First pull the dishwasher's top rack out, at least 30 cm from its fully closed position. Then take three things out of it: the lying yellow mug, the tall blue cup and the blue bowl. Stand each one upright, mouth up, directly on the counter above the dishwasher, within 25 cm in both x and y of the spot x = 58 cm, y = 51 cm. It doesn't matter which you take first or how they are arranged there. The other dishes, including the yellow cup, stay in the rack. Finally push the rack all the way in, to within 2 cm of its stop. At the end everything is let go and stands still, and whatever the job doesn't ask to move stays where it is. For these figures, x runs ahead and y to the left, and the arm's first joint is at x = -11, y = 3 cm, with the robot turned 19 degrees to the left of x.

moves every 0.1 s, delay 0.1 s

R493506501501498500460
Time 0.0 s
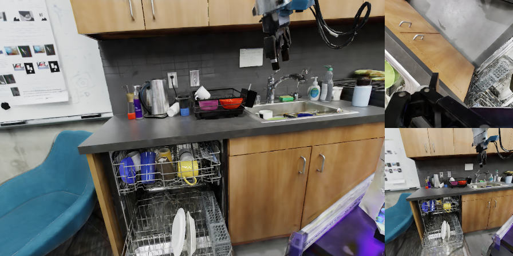C518 R574508411527596512436527428088e629435308

R486512502503497500460
R472524504506493499460
R461533506508491498464
R448544508511489497473
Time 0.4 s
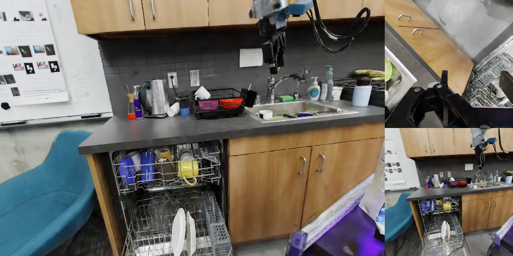C518 R569511411525595516439528426062e628435309

R440552510513487497482
R435557512514486497492
R433560512513486497500
R431560512513486497500
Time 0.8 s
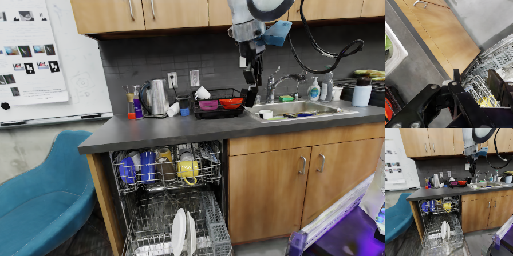C518 R552526413524592532451540423040e621432316

R429560513513485497500
R428561514513485497500
R426561516512486498500
R423561517511486499500
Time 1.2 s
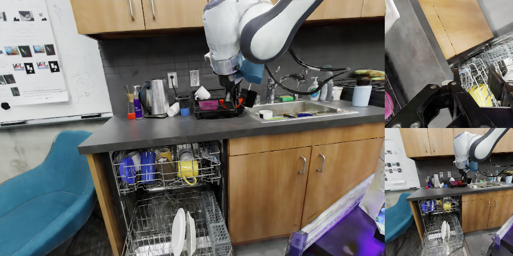C518 R533542415521584550467554423040e608430329

R420562517511486500500
R418564517510486500500
R418565517510486500500
R419565517511487499500
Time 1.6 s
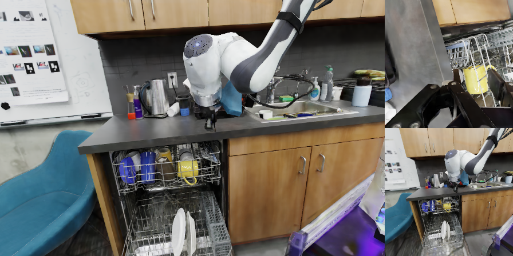C518 R513559418512576564482565426040e591434350

R418565516512487498500
R418565515513487498500
R419565516514487498500
R424564520514488498500
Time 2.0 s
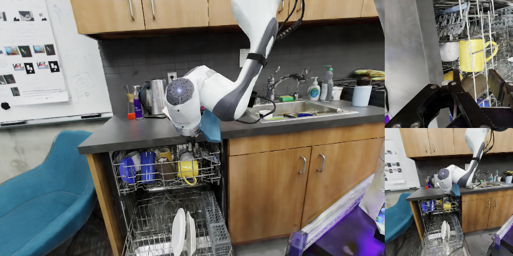C518 R492576421502567574495574433040e573447367

R429563524513489499500
R441557532511492499500
R452552538509494500500
R464543542507497500500
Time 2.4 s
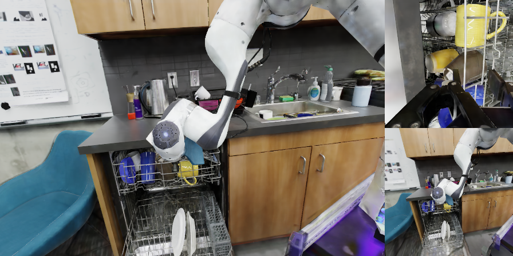C518 R474593426493559580505581441040e558465375

R473535543505498500500
R479529541503499500500
R483524538
R485520532
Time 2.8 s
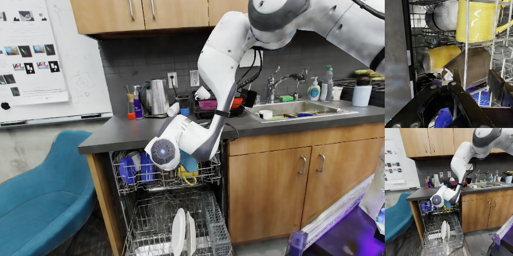C518 R469603437492555583505583445040e552478379

R486518527
R488513518
R490509512
R491505508
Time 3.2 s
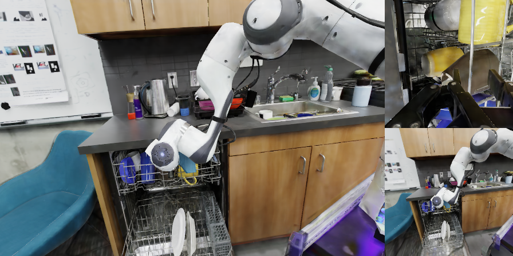C518 R467607443492554584505584446040e551484381

R492503506
R493502505
R495503505
R498503503
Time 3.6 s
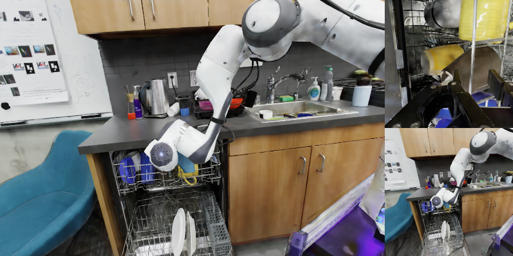C518 R465608444491555583506584446040e550485381

R499502502
hold
hold
hold
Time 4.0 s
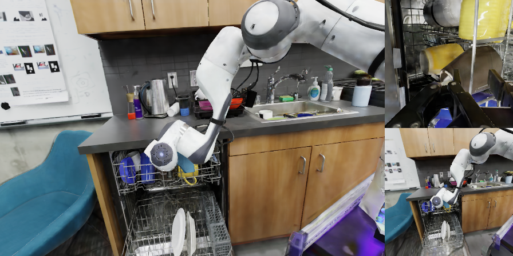C518 R465609445491555583506584445040e550486381

hold
R501499499500500500460
R501499499500500500460
R501499499500500500463
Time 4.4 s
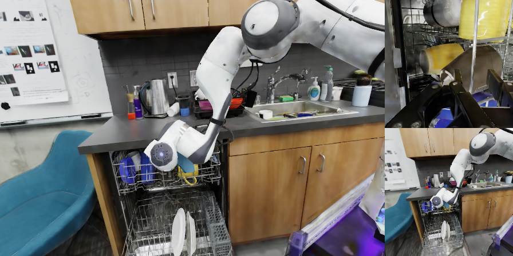C518 R465609445491555583506584445033e550486381

R501499499500500500472
R501499499500500500481
R502503497500500500491
R502503496500500500492
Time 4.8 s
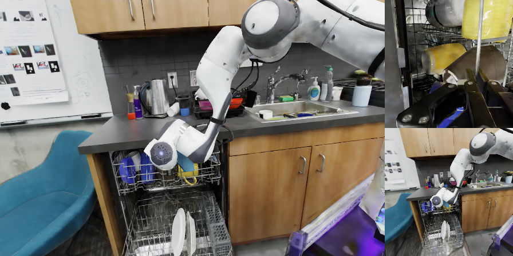C518 R465608446491554583506584446009e550486381

R502503496500500500492
R502503496500500500492
R502503496
R502503496
R502503496
R502503496
R502502491
R503500485
R505500471
R506500457
R509500438
R510500424
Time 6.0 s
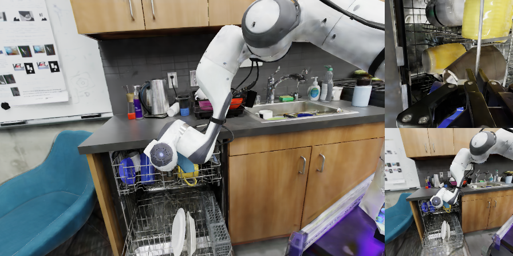C518 R465608442491554584507584446009e550485380

R512500413
R513500407
R513500405
R513500405
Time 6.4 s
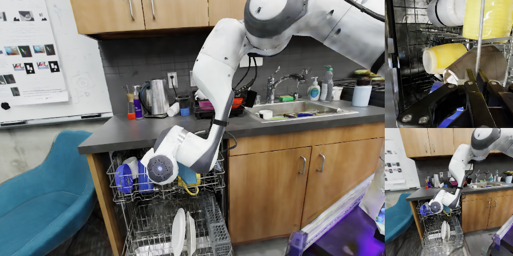C518 R467608424491553584507585447009e548481374

R512500407
R512500410
R512500414
R511500418
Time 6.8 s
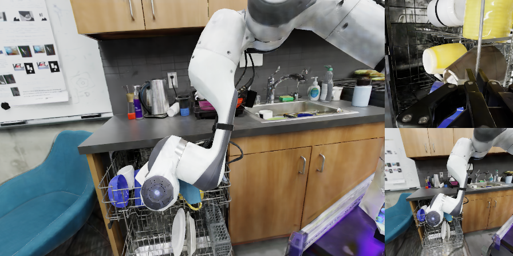C518 R469608400491553584507585447009e545478365

R510500426
R510499433
R508499444
R508499452
